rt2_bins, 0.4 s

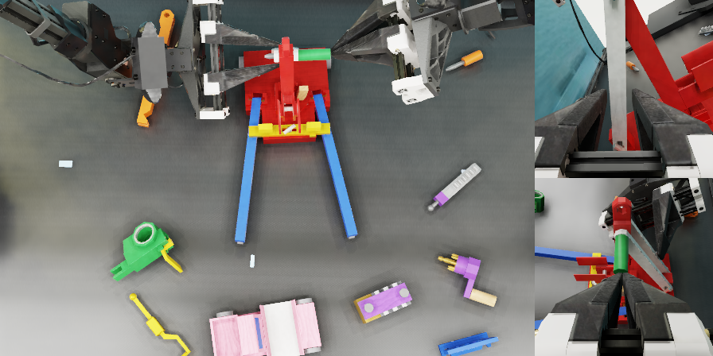R 179 -74 159, -7 86 -50, 100 8 0, 0. L 207 5 88, 2 -100 9, -87 -6 -49, 20. Camera -149 -10 780, 27 2 -96, 3 -100 -1

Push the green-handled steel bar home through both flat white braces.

0 120 106 135 121 130 125 255 130 146 126 134 130 132 169
